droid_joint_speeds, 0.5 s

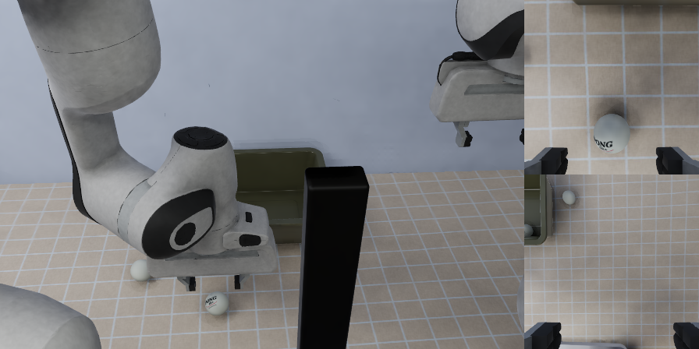R joints 0 -38 1 -160 1 120 44, 323 -296 326, -3 0 -100, 1 -100 0, 78. L joints -18 11 -11 -163 13 173 3, 296 110 74, 0 -1 -100, 0 -100 1, 64. Camera -244 59 706, 79 -4 -61, -5 -100 0

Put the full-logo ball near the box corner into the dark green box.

[0.00, 0.00, 0.00, 0.00, 0.00, 0.00, 0.00, 0.00, -0.39, 0.39, 0.41, 0.12, 0.21, 0.27, -0.20, 0.18]
